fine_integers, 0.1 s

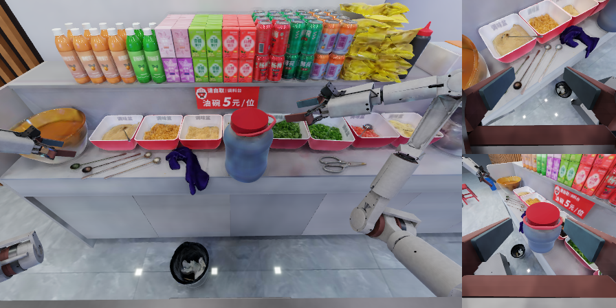R 597 -179 1168, 49 72 -50, 83 -56 0, 78. L 608 554 1013, 55 -38 -74, -57 -82 -1, 76. Base. Head 0 46. Camera 115 -1 1484, 70 -1 -71, -1 -100 0
59685,-17894,116818,-21018,-11155,-12107,7750,60777,55364,101255,26207,-8322,10122,7636,0,0,0,-1,7970

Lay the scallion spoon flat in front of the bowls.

59685,-17885,116820,-21008,-11174,-12114,7820,60761,55117,101568,26243,-8291,10058,7777,0,1,-3,0,7962
